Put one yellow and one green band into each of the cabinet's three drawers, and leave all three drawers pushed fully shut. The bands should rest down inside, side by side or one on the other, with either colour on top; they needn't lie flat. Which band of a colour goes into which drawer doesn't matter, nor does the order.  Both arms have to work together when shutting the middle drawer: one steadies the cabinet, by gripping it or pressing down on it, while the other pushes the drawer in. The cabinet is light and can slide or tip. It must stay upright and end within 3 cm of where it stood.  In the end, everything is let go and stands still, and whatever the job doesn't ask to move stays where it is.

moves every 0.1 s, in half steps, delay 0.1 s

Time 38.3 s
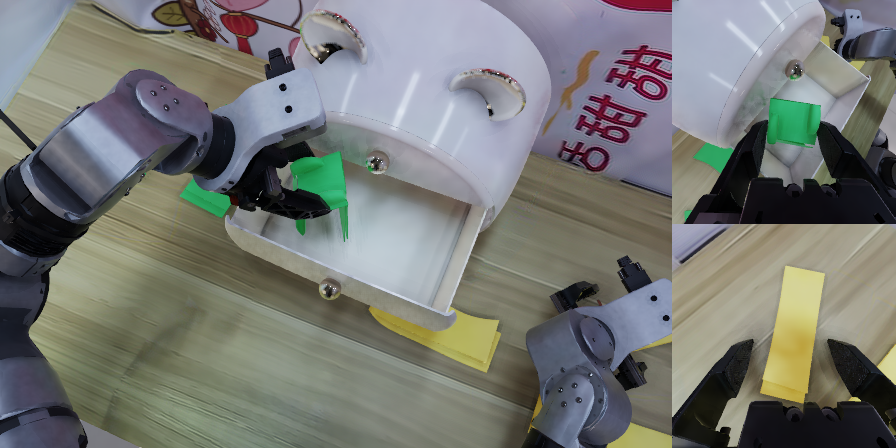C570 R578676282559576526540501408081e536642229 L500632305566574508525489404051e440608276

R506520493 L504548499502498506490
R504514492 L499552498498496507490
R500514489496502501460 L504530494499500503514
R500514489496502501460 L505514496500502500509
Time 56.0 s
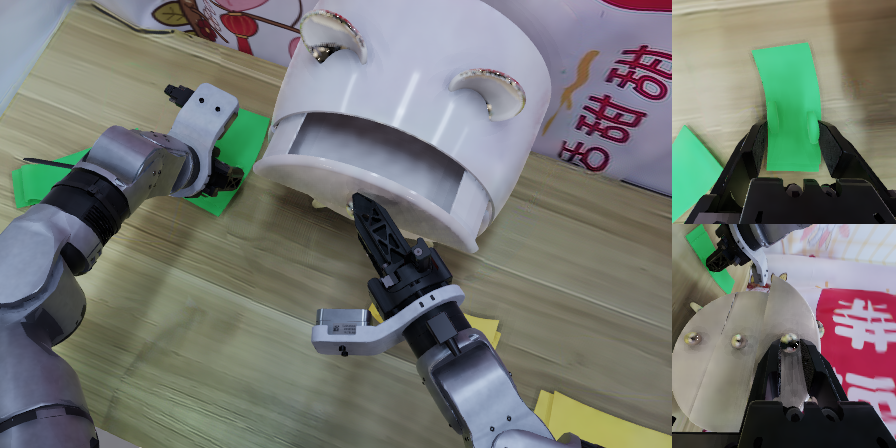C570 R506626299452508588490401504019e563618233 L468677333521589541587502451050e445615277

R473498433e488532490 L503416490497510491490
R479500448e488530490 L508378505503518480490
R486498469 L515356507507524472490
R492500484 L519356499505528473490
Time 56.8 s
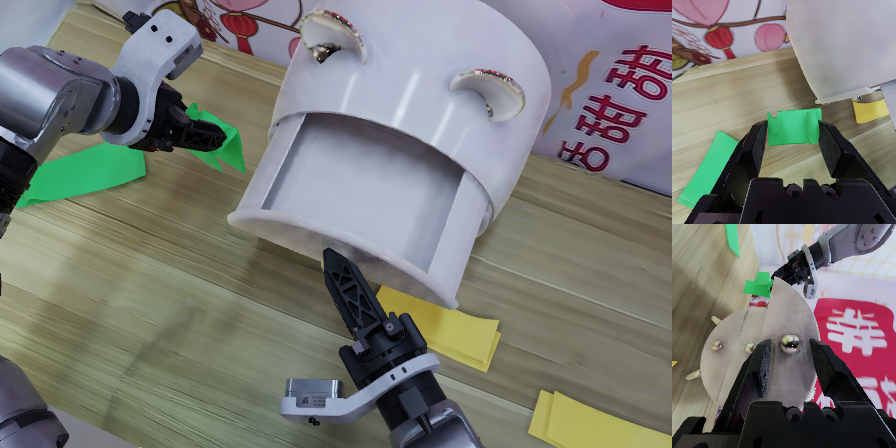C570 R500626285453509588489401504043e562623230 L471640328548582530572482433050e436598274

R539536445484494504500 L516362473513528476490e488468485
R547566442474488503500e552464398 L520364467513528476490e493472488
R560596444455488504538e549444397 L532368458515532477490
R560596450449488506538 L541368451519536476490
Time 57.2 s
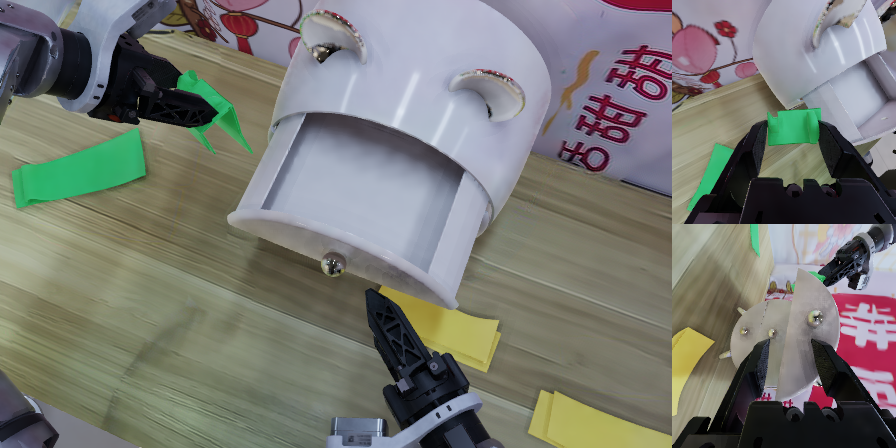C570 R510635277452519586488402515051e569618218 L475618322565573523556475421050e435592271

R575596460441498507525 L561392439518544480490
R586598466435506509507 L576408434520550484490
R600588470431514510500 L593442434518554491490
R609580472431518509500 L602464437519556495490
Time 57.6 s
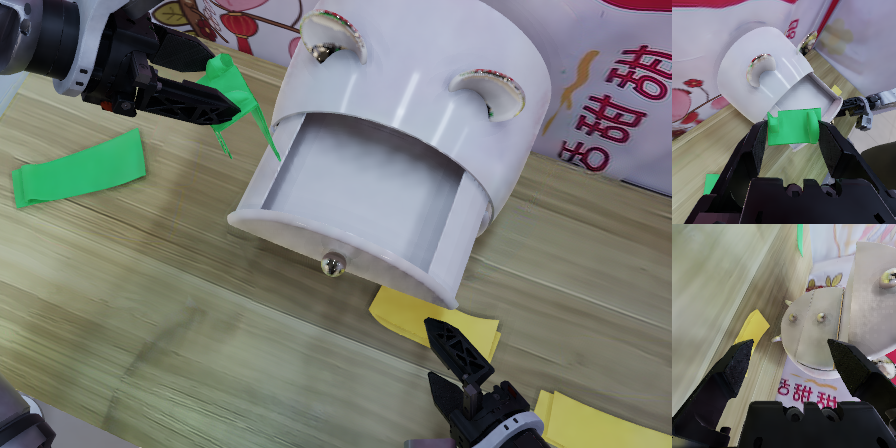C570 R525651271452546575488412547081e573607207 L485601311576564510531477408050e436588271

R620566466429522509500 L588486455516546498490
R625554462429524511500 L572492469516536496490
R631536456432528512500 L540490487513518495490
R631526451435530514500 L519486495511508494490
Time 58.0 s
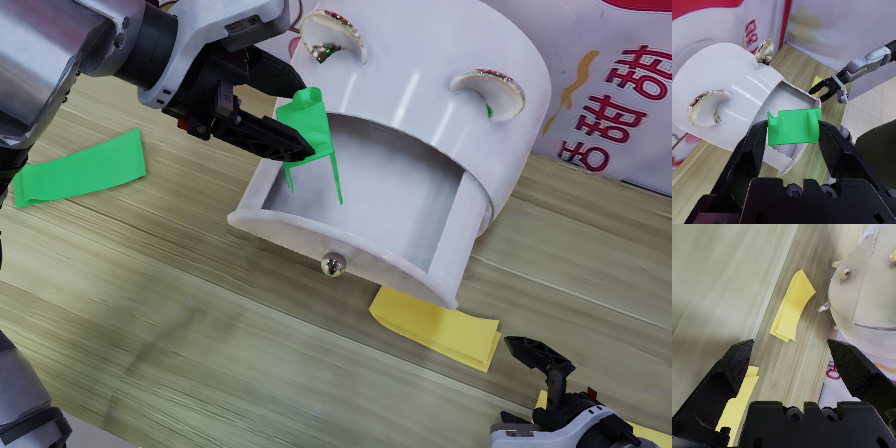C570 R545662265458572555498438579081e574601206 L499601303576564494507482402050e441587275

R634512442438534512500 L504484500509504495490
R635504437440536511500 L503486501507502495490
R626494436445542512500 L503486501507502495490
R619488437447546511500e500518506 L501486504507500495490
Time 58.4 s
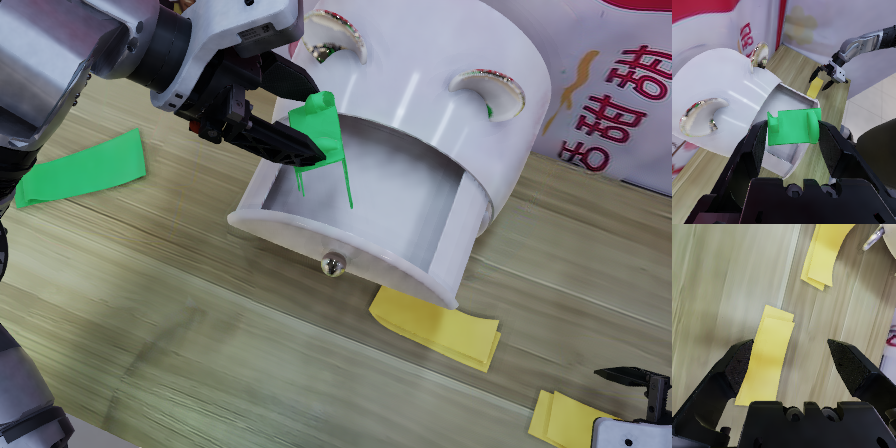C570 R564665257460585534513468594081e574600206 L501601303577564493505483402050e442588275

R580492456457542512500e501520508 L503488501505502496490
R546494479468536512500 L502492499
R522494496483524506500 L500494500
R514496497492514503500 L500496500
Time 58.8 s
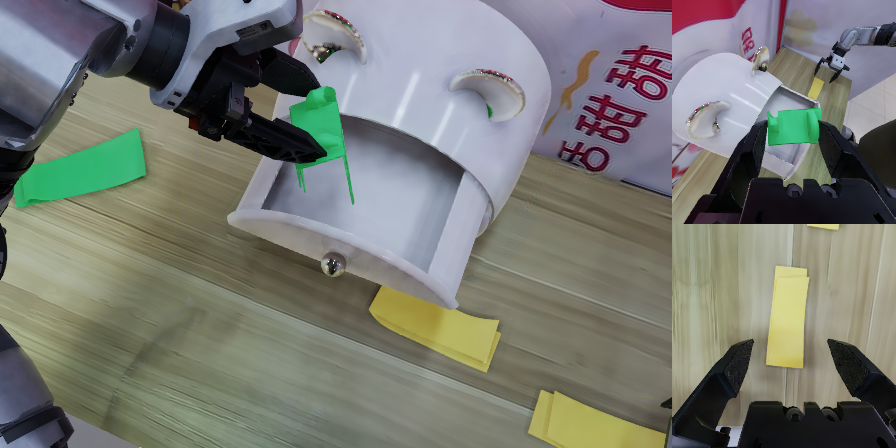C570 R579664249460590517535497594081e574603208 L501600303578563494504485401050e442588275

R510496498498508501500
R508496499501506502500
R506496500501506502500
R507496502
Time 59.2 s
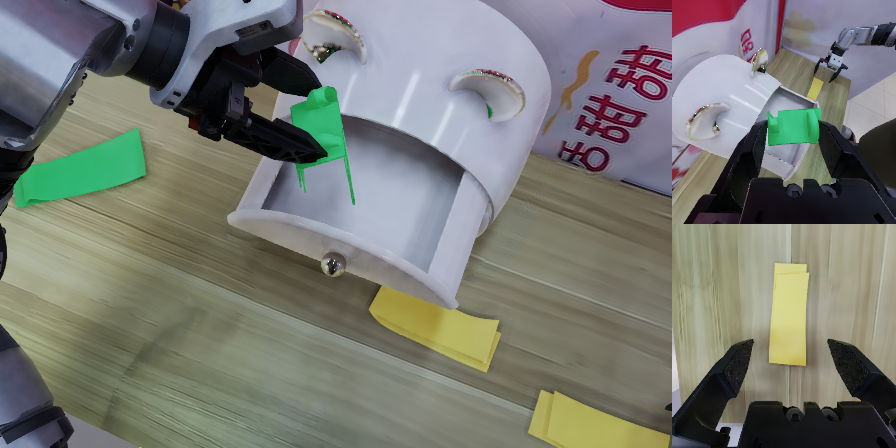C570 R579664249460590516537500593081e574603209 L501599303578563493503485401050e442588275

R506496498
R504498499
hold
hold
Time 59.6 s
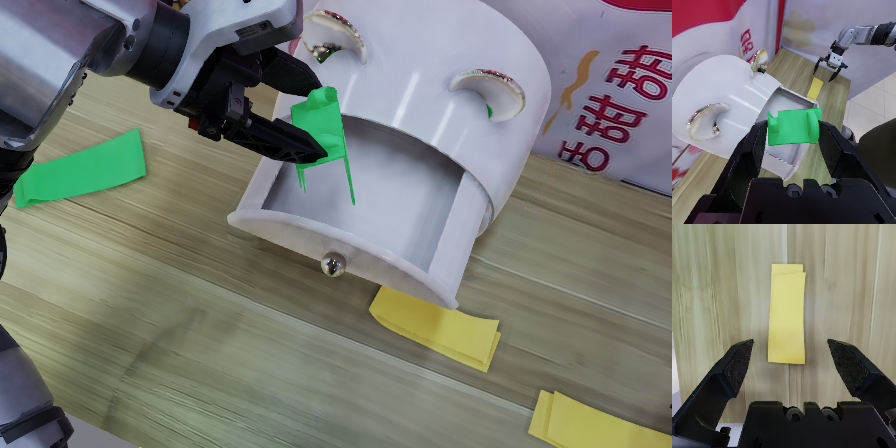C570 R580664249460590518539499592081e574604209 L501599303578562493503485401050e442588275

hold
R494524500 L499520503500498506490
R486548503 L499542503500496513490
R482562504 L500568504501492521490
R487562499 L501580502501492525490
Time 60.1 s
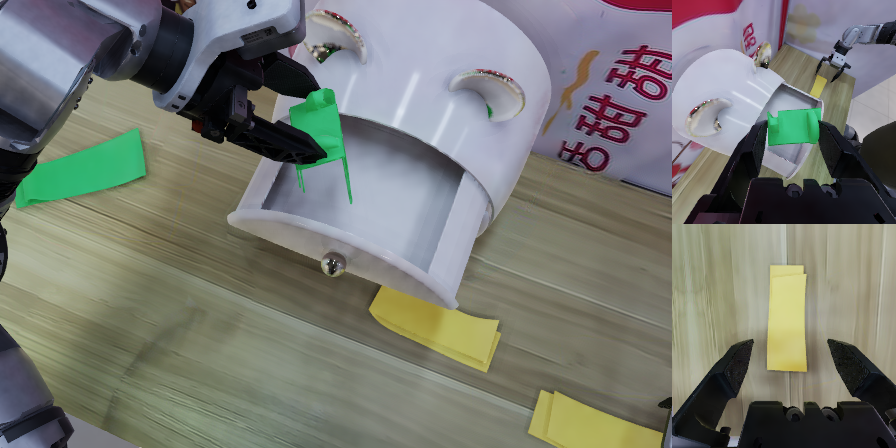C570 R578668250458589519540499592081e574606210 L501603304575566496506486401050e442588275

R494548496 L502578499500492523490
R500538494 L503572497499494522490
R504530494 L503560497500494517490
R502530495 L503548497499496515490
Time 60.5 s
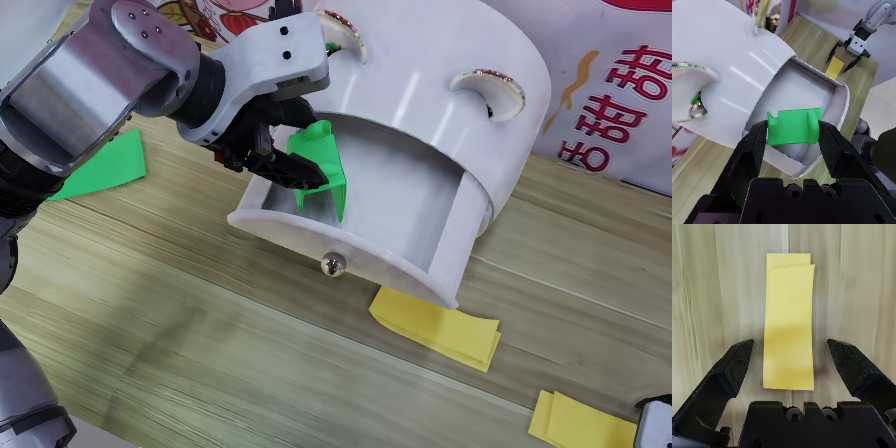C570 R576676250459589519540499592081e573610212 L501615305566575500513488402050e442591276

R502522493 L499536496498496511514
R502514493 L500516496498500505509
R502512493 L500508496498500501507
R503514490495502498500 L501506497
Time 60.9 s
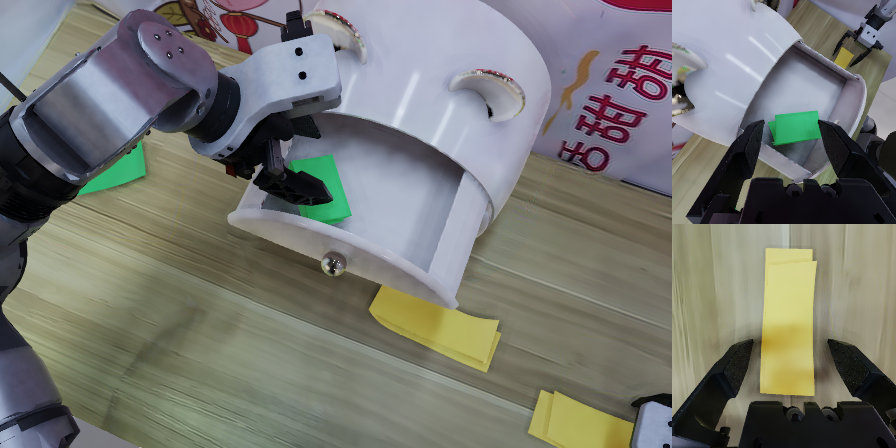C570 R576677251458589519539499592082e572612213 L501620305562578501516489402059e442593277

R504512492495502498500 L501504497
R503514490495502498500 L501502497
R501514491495502498460 L500502496
R502512493497502497460
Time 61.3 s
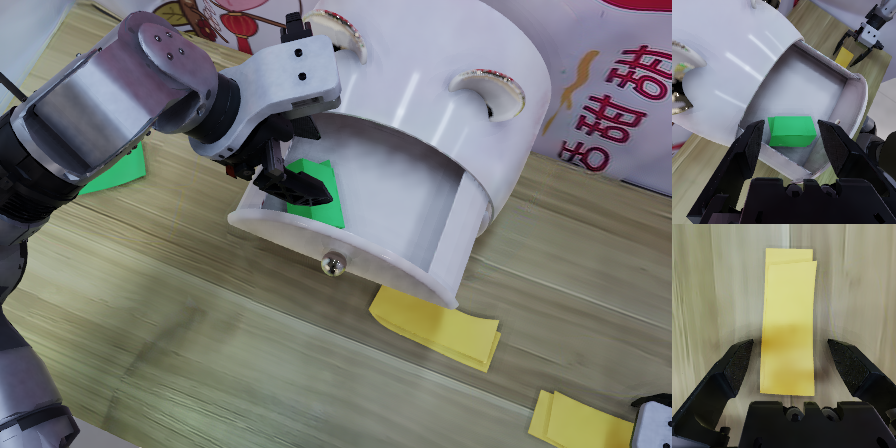C570 R576677251458589519539499592082e572612213 L501621305562578501516489402059e442593277

R502512495497502497460
R500512494497500497460
R500512494497500497460
R500512496497500497460
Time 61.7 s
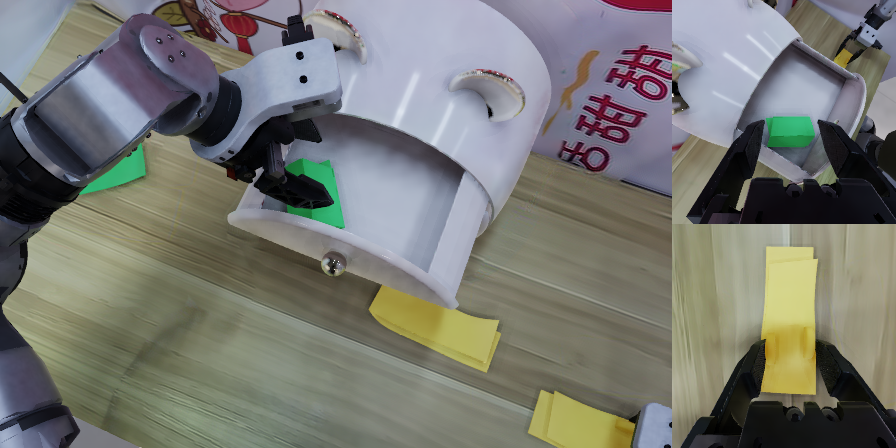C570 R576677250458589519539499592049e572612213 L501621304562578500515488402059e442593277

R500512496497500497460
R500512494 L500474500499504492500
R500512494 L499446498498506484500
R500512496 L499434503497504469500
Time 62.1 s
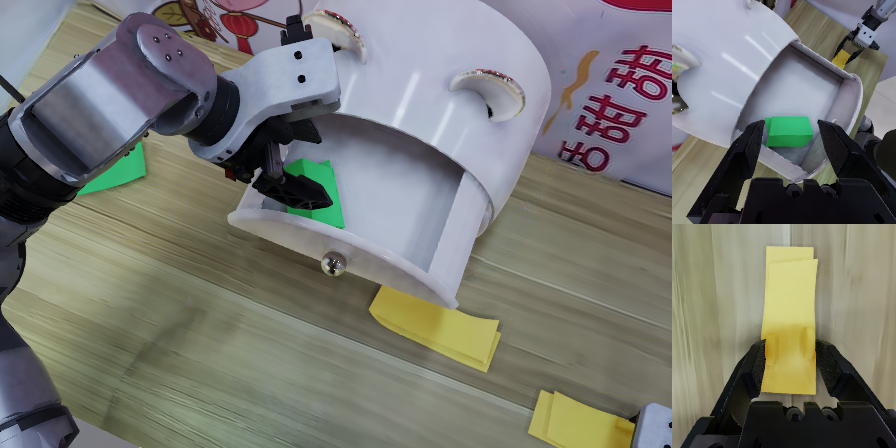C570 R576677250458589519539499592049e572612213 L501619303564577499513487402059e442593276

R500512496 L492440512495500459500
R500486496 L473478531491490448500
R500460496 L454508549491484441500
R482422509496500508490 L434530558496476442523
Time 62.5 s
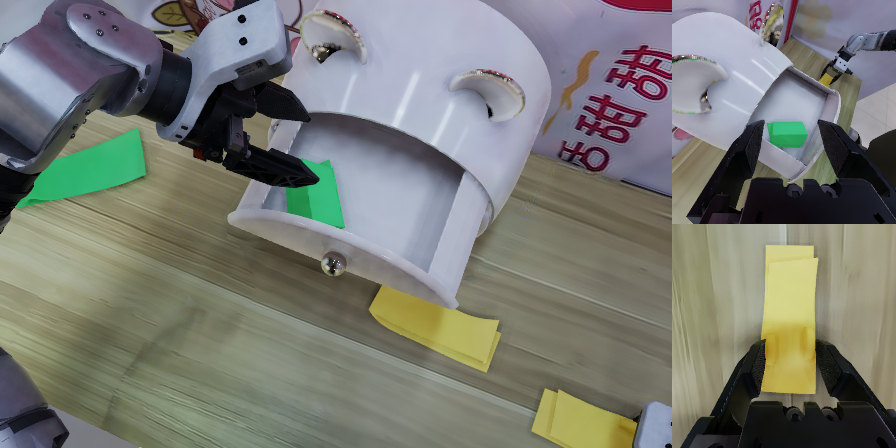C570 R578676250461590519541499591049e573610212 L497614306579561497514478403059e437595273

R467396531497502516490 L430528560504474443523
R450382550499504522490 L421530553510468452514
R444380557499506522490 L416532548514466457500
R439382559499506522490 L411532537515462467500e471540462
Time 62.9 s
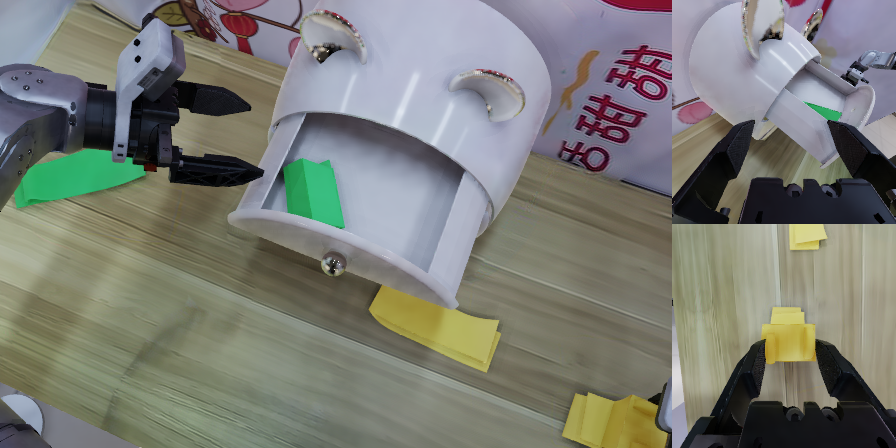C570 R574659255456588519543502590049e574601210 L483626315592537511523469408081e428603266

R435384560501508521490 L411532531516460473500e475542462
R434386558502508518490 L429518522514466480500
R432384557502508516490 L446502520516472486500
R429386556504508516490 L471496513510484492500
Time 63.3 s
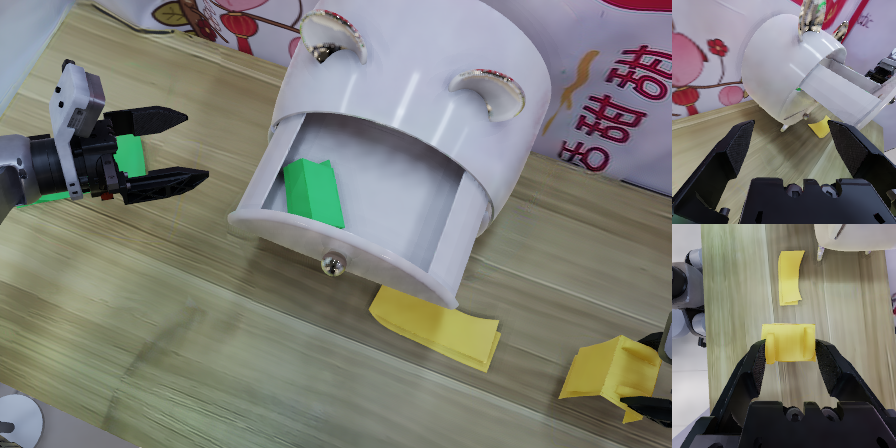C570 R565642265449583522546505588049e574596213 L469634318592525531538468413081e424609260

R425388556504508516490 L486496507507492495500
R424390554503510514490 L495492504
R419390553505510513490 L496496501
R417396552502512512490 L496498501
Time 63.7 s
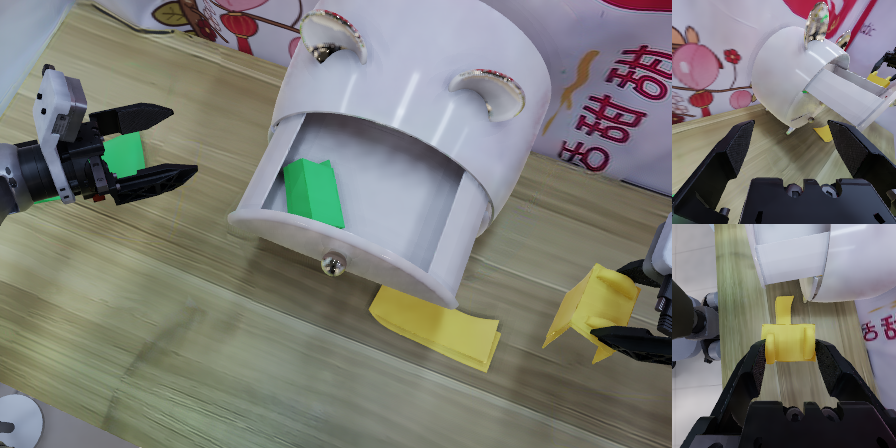C570 R551620277444578528552507585049e571589221 L466634319590520537542471414081e423610259

R412400552502512512490 L496498501
R406412556500514511490
R399422556497518510490
R394448559493518505490
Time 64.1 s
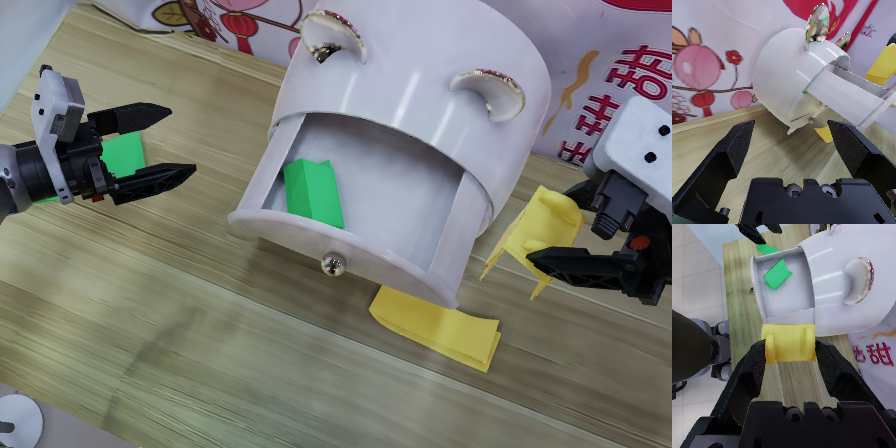C570 R538606285441575531556509583049e566583230 L466633320590520538542471414081e423610258

R393466557491520503490
R415488546492518501490
R434500535494514500490
R468498518498508501490
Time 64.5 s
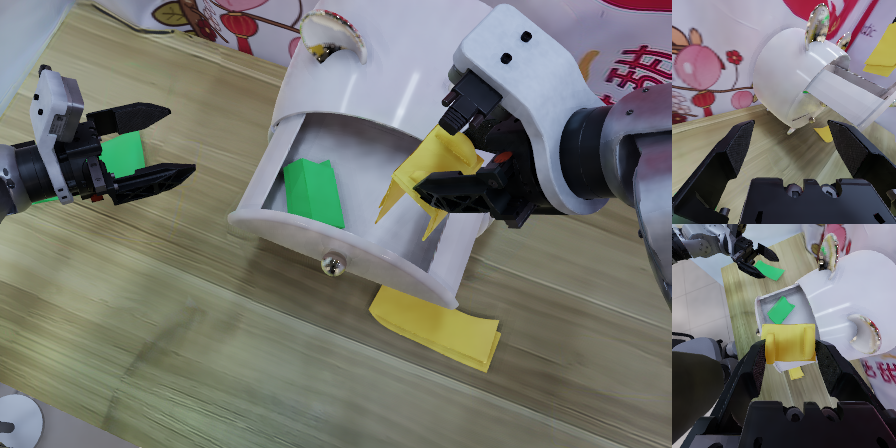C570 R518601296445576533564514575049e552578244 L465633320590520538543471414081e423610258

R484492508
R494486502
R494488500
R491488499
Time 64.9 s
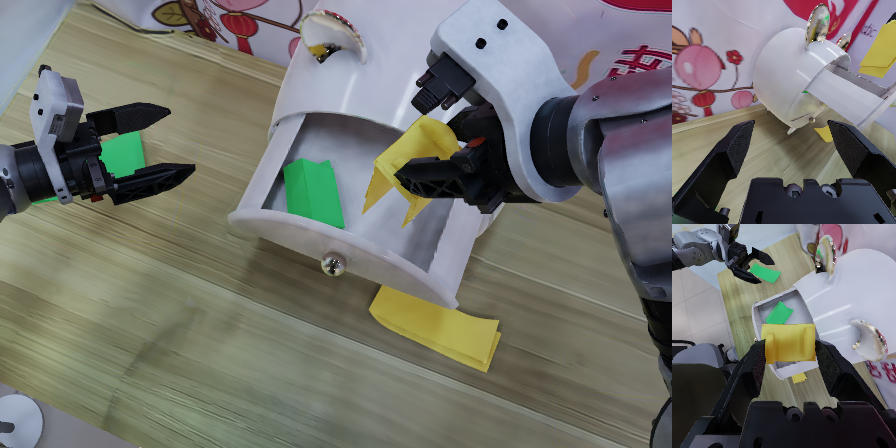C570 R516602298445577534567516572049e549578246 L465633320590520538543471414081e423610258

R491488499
R493492498
R497496499
hold
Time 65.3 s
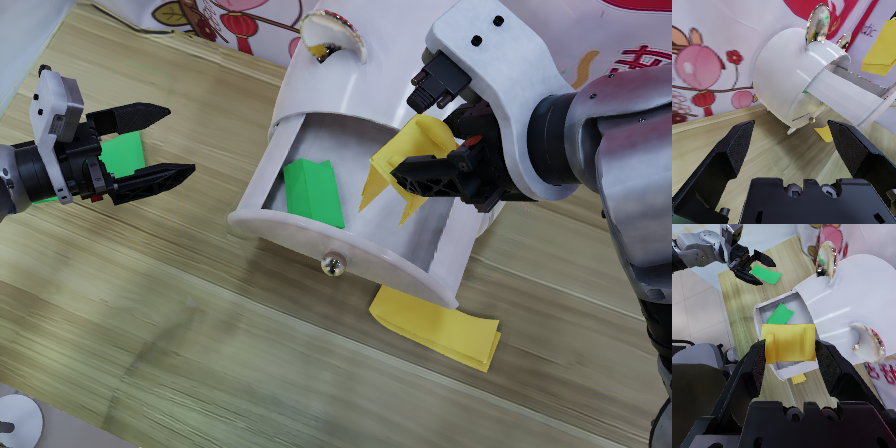C570 R515601298445576535567515573049e548577246 L465633320590520538543471414081e423610258

hold
hold
hold
R497516499500502500490
R494534496498504501490
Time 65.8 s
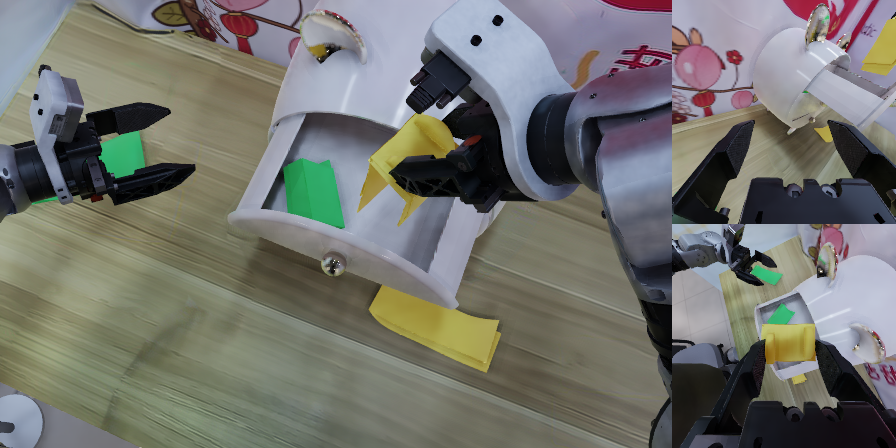C570 R515601298445576534566515573049e548577246 L465633320590520538543471414081e423610258

R493556494496506500490
R496566495497508499490
R496568495499508498490
R492566496499506498490
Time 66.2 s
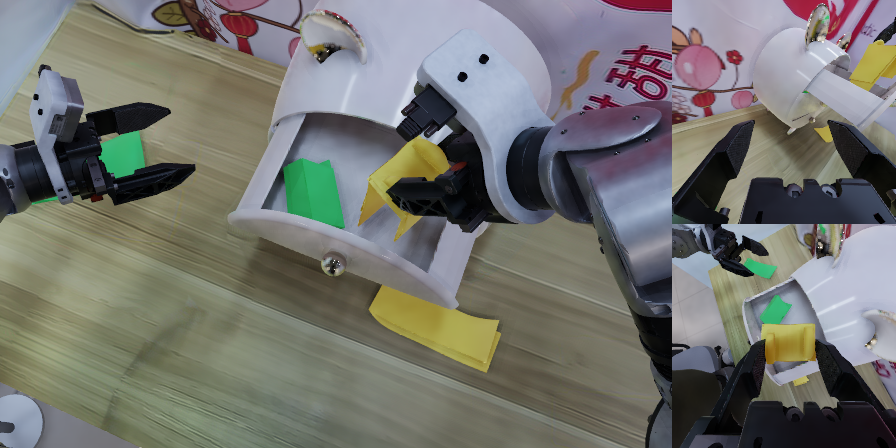C570 R515611298448578536570515569049e552585247 L465633320590520538543471414081e423610258

R492550496502504499490e515536499
R499548496499506498490e513526495
R494524496500502500514
R492514496498500501509
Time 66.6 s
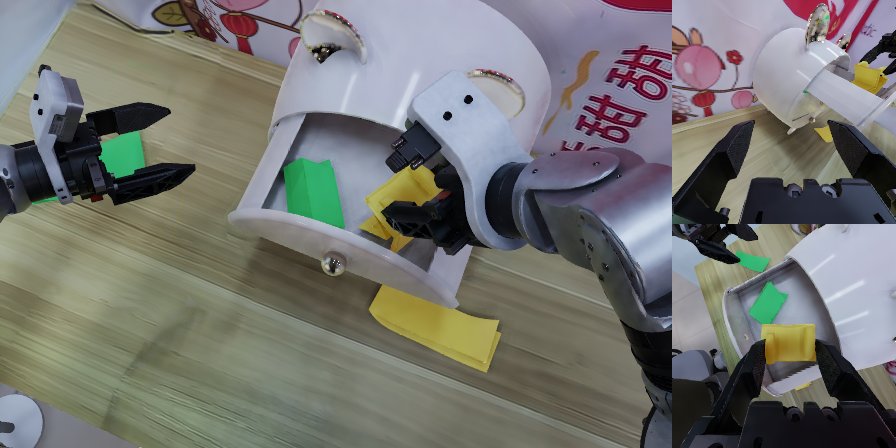C570 R515620297451578538573514567049e554592247 L465633320590520538543471414081e423610258

R497504497498498501507
R497502497
hold
hold
